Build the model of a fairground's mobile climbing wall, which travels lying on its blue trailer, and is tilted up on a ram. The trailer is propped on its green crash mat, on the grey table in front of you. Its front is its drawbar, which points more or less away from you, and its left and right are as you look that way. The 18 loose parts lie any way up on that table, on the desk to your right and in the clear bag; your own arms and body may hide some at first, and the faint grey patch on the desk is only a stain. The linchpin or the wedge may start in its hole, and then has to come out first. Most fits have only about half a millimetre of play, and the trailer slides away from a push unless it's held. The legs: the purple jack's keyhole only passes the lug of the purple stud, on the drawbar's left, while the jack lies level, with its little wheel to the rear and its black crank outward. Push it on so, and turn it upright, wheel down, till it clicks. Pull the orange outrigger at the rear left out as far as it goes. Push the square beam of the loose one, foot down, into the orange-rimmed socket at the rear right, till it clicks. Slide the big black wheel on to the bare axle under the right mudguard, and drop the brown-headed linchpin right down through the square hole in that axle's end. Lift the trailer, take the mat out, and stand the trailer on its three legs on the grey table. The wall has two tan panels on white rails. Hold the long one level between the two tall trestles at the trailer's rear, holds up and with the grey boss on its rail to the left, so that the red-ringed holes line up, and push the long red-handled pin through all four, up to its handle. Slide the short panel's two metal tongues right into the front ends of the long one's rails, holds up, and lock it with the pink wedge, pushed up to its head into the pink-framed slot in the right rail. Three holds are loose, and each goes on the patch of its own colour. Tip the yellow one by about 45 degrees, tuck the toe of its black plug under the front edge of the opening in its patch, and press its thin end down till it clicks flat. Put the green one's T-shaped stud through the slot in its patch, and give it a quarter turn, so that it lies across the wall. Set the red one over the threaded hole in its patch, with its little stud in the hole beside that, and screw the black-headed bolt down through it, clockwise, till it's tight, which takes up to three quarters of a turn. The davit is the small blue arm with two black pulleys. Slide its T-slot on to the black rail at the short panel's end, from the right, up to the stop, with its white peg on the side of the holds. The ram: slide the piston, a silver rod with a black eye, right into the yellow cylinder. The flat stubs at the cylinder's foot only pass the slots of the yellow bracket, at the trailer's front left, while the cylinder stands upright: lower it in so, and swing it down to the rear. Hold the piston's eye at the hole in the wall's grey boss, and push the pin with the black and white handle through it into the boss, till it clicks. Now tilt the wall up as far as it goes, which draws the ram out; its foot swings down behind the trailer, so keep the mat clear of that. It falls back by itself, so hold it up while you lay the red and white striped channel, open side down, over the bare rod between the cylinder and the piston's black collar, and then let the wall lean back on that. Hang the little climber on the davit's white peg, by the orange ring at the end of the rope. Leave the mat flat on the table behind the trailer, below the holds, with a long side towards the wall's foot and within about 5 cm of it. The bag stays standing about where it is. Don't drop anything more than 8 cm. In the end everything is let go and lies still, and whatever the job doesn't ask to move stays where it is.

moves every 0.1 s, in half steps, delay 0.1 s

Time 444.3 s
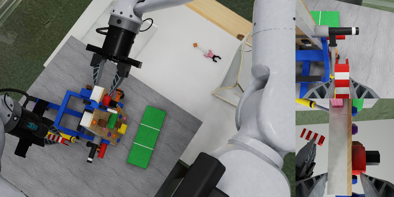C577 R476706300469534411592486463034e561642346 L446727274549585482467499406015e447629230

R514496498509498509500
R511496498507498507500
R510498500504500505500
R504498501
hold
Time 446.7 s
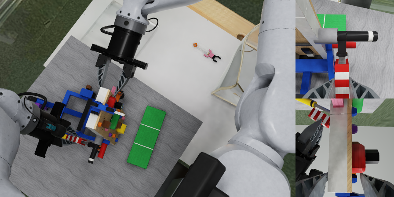C577 R479706299468536412593493464034e566642346 L455737275553583482470499405015e444636229

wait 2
L501504498
L503508500
L506510499
L506510499
L505510496e491514489
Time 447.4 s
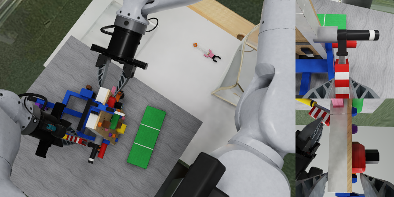C577 R479706299468536412593493464034e566642346 L455739275554582483470500405015e444638229

L505510496e491516486
L508508499
L507508497
L504506498
hold
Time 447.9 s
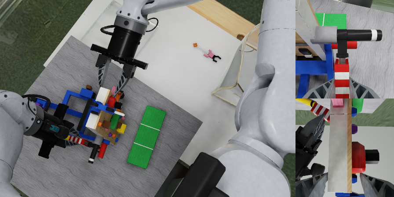C577 R479706299468536412593493464034e566642346 L456741275554583482470499405015e443640228

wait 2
L504504498
L505508496
L505508496
L504508498
L504508498
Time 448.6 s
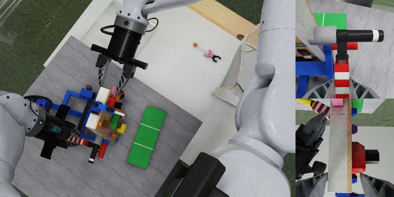C577 R479706299468536412593493464034e566642346 L457742274554582483470500405015e443640228

L504506498e493514490
L504504498e493514490
hold
hold
hold
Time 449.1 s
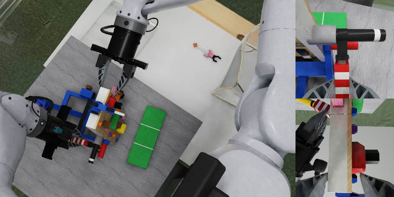C577 R479706299468536412593493464034e566642346 L458743274554583483470499405015e442642227

hold
L501500498500500500514
L501500498500500500509
L500500500500500500506
L496500502
L496498502
L496498502
L494498501
L494498501
L494498501
L494498501
L494498501
L496498502
hold
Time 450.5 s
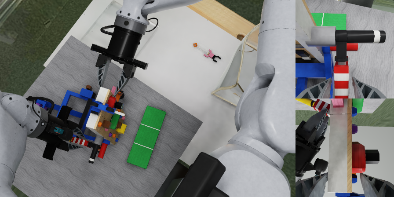C577 R479706299468536412593493464034e566642346 L458743274554582482470499405024e442642227

hold
R497500500498500499500 L493490503
R494500501497500498500 L486482505
R494502501 L485480507
R494502501498500496500 L489484505
R494502501 L491486506
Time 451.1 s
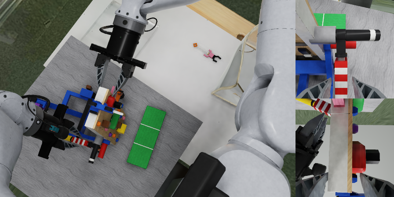C577 R478706300469535412593491463034e564642346 L456740275554582482470499405024e442641227

R494502501498500496500 L491486506
R496500499 L491486506
R496502499 L492486504
R496502499497500498500 L492488504
R494500501 L492490504
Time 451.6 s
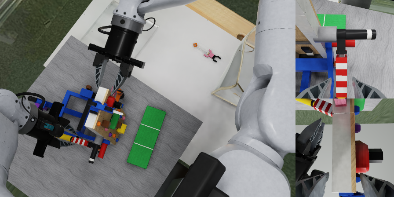C577 R477706300469534411592488463034e562642346 L453737275554582482470499405024e442640226

R493502500498498496500 L496494502
R490500500496498495500
R490502500
R493504500498500496500
R493502500496500495500
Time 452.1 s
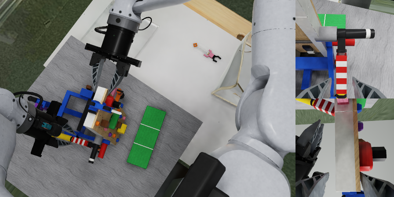C577 R475706300470533410592485464034e560642346 L453736276554583482470499405024e442640226

R493502500
R493502500498500496500
R496500499
R494500501498500496500
R493500500
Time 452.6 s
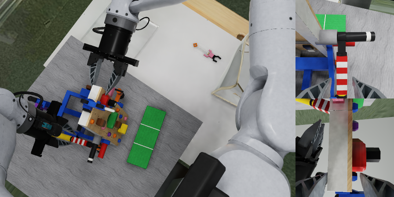C577 R474706300471532410591481464034e557643346 L453736276554582482470499405024e442640226

R493502500498500496500
R496502499
R496502499
R493500500497500498500
R493500500
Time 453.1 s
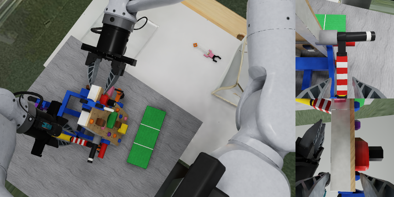C577 R472706301471531409591479464034e556643346 L453736276554582482470499405024e442640226

R493504500498500496500
R496502499
hold
hold
hold
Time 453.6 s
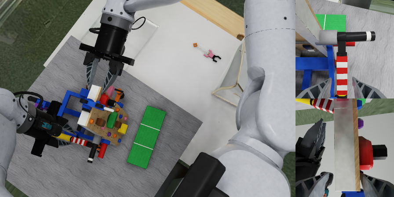C577 R471706301472530409591477464034e554643346 L453736276554582482470499405024e442640225

hold
R504500501 L498504489505492494500
R509498501500500503500 L498506476510486490500
R514494518500500503505 L491510454516478482500
R516488536500502503505 L492512443520472475500
R516486546492508497496 L487518429523464472500e465542364
R516484546481512492495 L490520426525462469500e476558352
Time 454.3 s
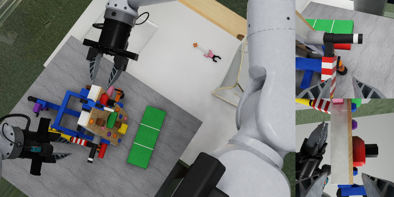C577 R474704304471529409591477465037e557644346 L452738267566575504488516402024e436642209

R515490533467522481484 L497516436526458467504
R513496519456530473486 L502516442522458469500
R516504512452530470481 L523516475512452474506
R517508510452530470487 L538516505500446476500e520540411
R519528508451530469487 L539514514502448474500e524544419
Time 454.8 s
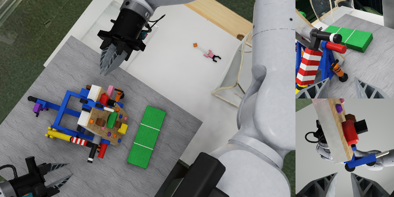C577 R477701311452501412572443460007e563650346 L454742258570552548538530412030e436654178

R517546510447532467493 L527518510506448475500
R519578508447532467500 L522526501506450475500
R519598508447530467500e506570492 L518528498506450475500
R519602501453526469500e502572487 L518534498503452475505
R517592500458524472500 L523536499503458475505e525538469
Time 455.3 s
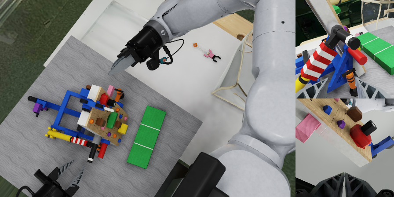C577 R479715314429482432546415475000e566660345 L457746261551536578576524439031e441662166

R514570498466518478500 L531556508500460473500e519556491
R510554497476512485500 L536576519496460468500
R507528497487506493500 L540572519496474472500
R504512495e515514493 L534558517497484480500
Re517508497 L517530510498492489500
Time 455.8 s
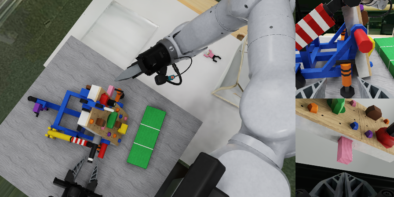C577 R481728314419478445532406491000e565670343 L463761265529527592595502469034e445674166

R504502505 L512512501e510514497
R503502502 L503502500e506506492
L501504498
hold
hold
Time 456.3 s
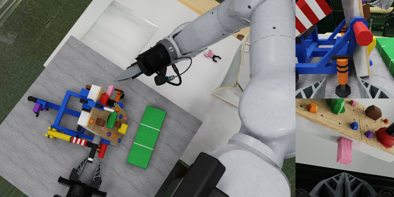C577 R481728314419478446531405491000e567671342 L465762266529526592595500470034e446678167

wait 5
L503502510
L504506518
L508508530
L510510537
L511506530
L508504520e506514505
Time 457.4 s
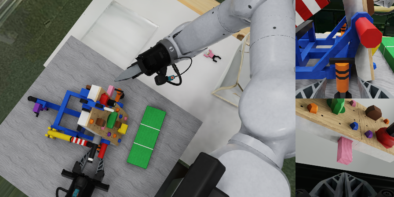C577 R481728314419478446531405491000e567671342 L467764272530526592595500469034e445680171

L502504511e507510497
L503502507
hold
hold
L500500500500500500465
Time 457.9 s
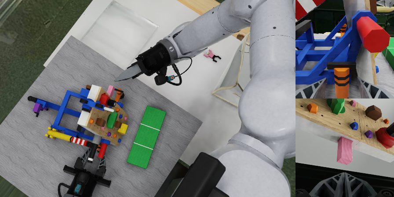C577 R481728314419478446531405491000e567671342 L467765274529526592595500469034e446682171

L500500500500500500465
L500500500500500500480
L500498500500500500486
L500500500500500500486
L500500500500500500486
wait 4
L495498489
L494498478
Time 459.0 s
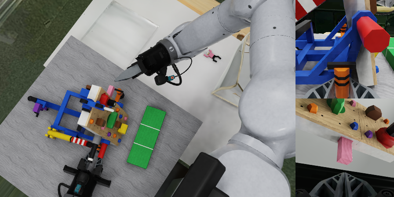C577 R481728314419478446531405491000e567671342 L467765274529526592595500469015e446682171

L491500471
L492500477
L494498481
L497498488
L497498490
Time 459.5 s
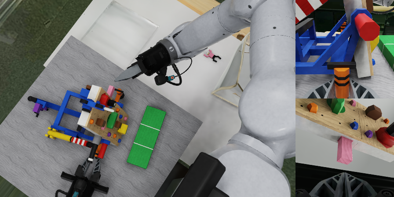C577 R481728314419478446531405491000e567671342 L466765269530526592595500469015e447681168

L498498489e509502484
L496498485e510502480
L495498486
L497498488
L497498493
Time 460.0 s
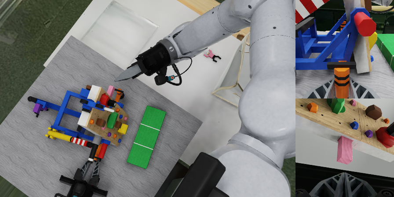C577 R481728314419478446531405491000e567671342 L465765266530527592595500469015e448681166

L498498496
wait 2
L500498497500500500514
L498498499500500500512
L500500500500500500509
hold
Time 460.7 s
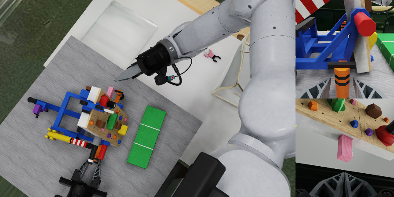C577 R481728314419478446531405491000e568670342 L465765266529527592595500469025e448680165

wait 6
R513514512503502490514 L496498492
R527528524505506479506 L493494483
R547546544510510465500 L489490470
R558556552512512457500 L487488463
R569562565515516452507 L489490467
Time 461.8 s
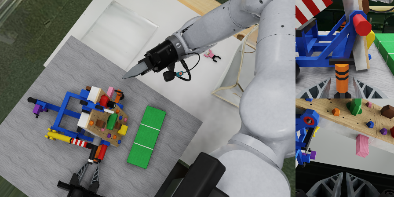C577 R487736320414498449512402485003e574666342 L464764262530526592595500469026e448679163

R574566568516516447507 L490494476
R578566573516518447508 L497496488e510500483
R576564572516518447500 L499498494e511504485
R576566570516516447506
R574564568516516447500
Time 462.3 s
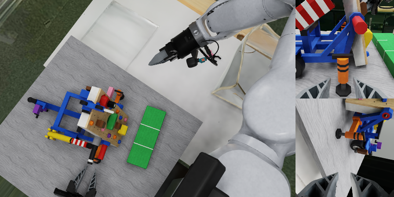C577 R507755336420547464461412473014e589656340 L462763258529526592595500469026e450678159

R572564567516516447507
R570562568515516449505
R570564568515516449507
R572568567516516447505
R567568564514514446507
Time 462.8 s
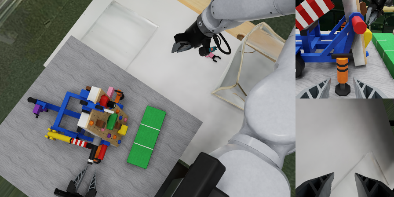C577 R530776356454588485417452473025e591654339 L462763258529527592595500469026e450678159

R567570564514514446500
R562566557514512451506
R559564548511510454500e442538515 Le509506491
R543550536509506467500e454536509 Le509506491
R534540522506504475500
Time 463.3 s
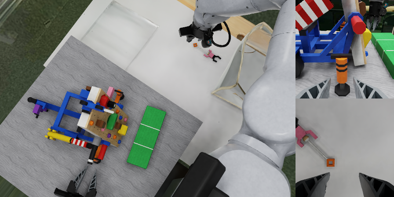C577 R544789370491600499403491480032e581659342 L462763258530527592595500469026e451678158

R519522511503502485500
R500508503
hold
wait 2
R500512500
R500522500
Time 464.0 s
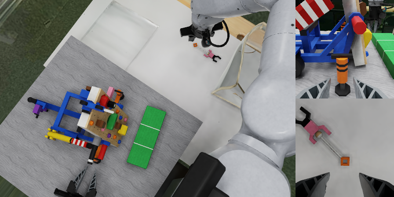C577 R548793372499600501402499481032e576663343 L462763258530527592595500469026e451678158

R501534498
R501542498498502499500
R501544498
R500542497
R501530496
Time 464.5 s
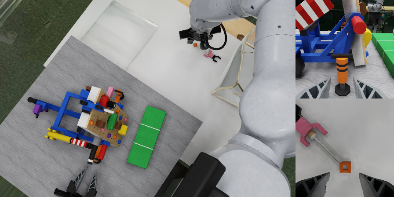C577 R548802373499600501402499482032e570669342 L462763258530527592595500469026e451678158

R499522494
R498514496
R498508496
R500504497
hold
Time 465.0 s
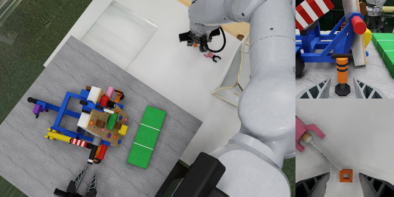C577 R548806372500600501402500482032e567672342 L462763258530527592595500469026e451678158

R497500498500500500468
R497500498500500500468
R496500499500500500482
R496500499500500500488
R496500499500500500488
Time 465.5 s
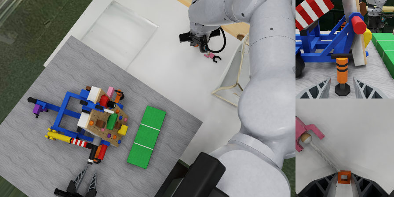C577 R548806372501600501402501482013e567673341 L462763258530527592595500469026e451678158

R496500499500500500488
R496500499
R494500501
R494500501
R496500499
R496498499
R496498499
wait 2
